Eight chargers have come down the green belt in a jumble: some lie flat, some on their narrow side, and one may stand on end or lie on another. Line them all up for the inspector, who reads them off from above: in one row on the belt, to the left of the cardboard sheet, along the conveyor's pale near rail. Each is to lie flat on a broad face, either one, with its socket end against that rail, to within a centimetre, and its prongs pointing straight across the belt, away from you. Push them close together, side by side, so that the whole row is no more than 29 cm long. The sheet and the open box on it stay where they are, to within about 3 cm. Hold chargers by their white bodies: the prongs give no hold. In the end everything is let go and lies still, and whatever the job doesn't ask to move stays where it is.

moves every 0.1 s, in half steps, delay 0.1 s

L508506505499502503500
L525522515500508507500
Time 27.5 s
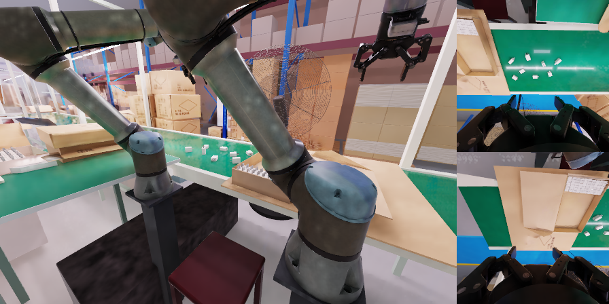C518 R613489392526588539416501555087 L462485495529586542417501556088

L552546532496518514500
L577574548495528519500
L597606559492536526500
L608632564489542529500
L612662564487548533500
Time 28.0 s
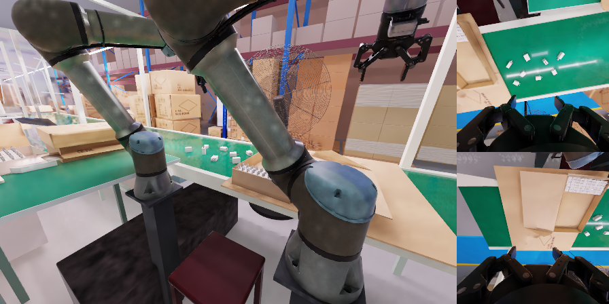C518 R613489392526588539416501555087 L479504506522592532432491573088

L607682560486552531500
L600698552485554530500
L586712540481554527500
L570716528480552526500
L552704518482548520500
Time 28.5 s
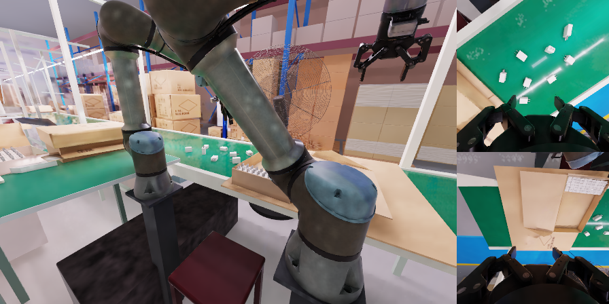C518 R613489392526588539416501555087 L501550516509599512471491595088

L537686508484542516500
L523660500485536514500
L513626495488528512500
L506576494492518507500
L505532497497506502500
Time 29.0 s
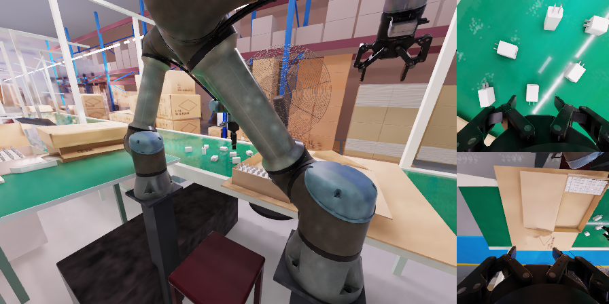C518 R613489392526588539416501555087 L506583517500600500498500600088

L502508499
hold
hold
hold
L496506498500502500472
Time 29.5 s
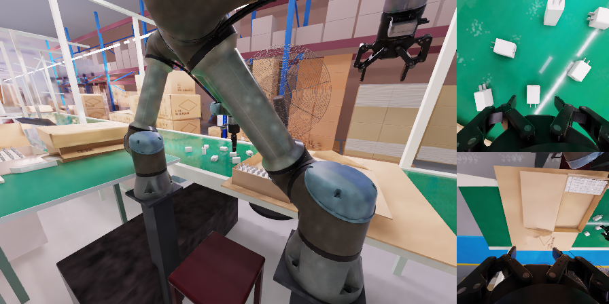C518 R613489392526588539416501555087 L506584517500600500498500600088

L494514494500502500472
L491520493500502500474
L494524494500500500491
L495524496
L498524497
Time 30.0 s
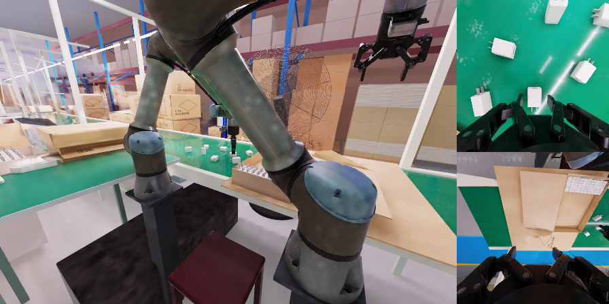C518 R613489392526588539416501555087 L505588516500600500499500600060

L499516498500500500460
L499510498500500500460
L499504498500500500460
L499504498500500500460
L500480500500500500466
